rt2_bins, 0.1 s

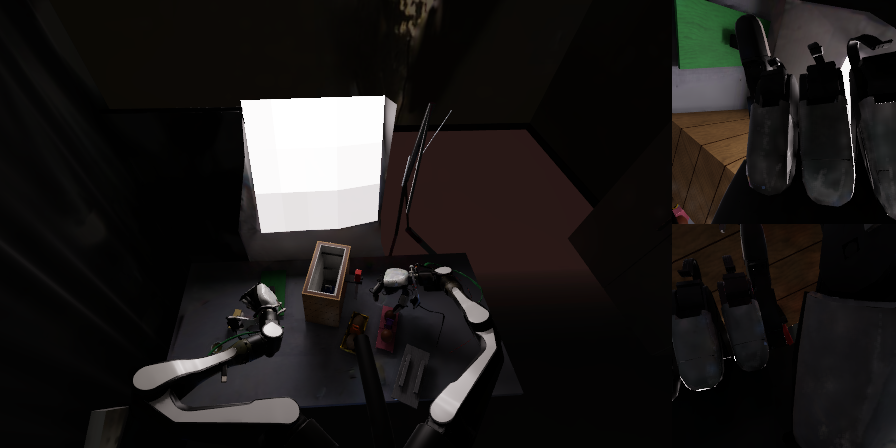R 450 -130 80, -54 42 -73, -56 -83 -6, 63, tips 15 114 75, 16 26 82, 19 75 9, 38 72 0, 53 70 -9. L 340 355 201, 0 45 -90, 100 -6 -2, 54, tips 27 -114 71, 28 -35 74, 21 -77 4, 37 -74 -6, 52 -73 -17. Camera -126 69 1165, 67 -1 -74, 0 -100 1

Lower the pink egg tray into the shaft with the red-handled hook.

0 144 138 142 132 116 111 70 128 128 128 128 128 128 128 128 128 128 128 128 128 128 128 128 128 128 128 128 128 92 128 128 128 128 128 128 128 128 128 128 128 128 128 128 128
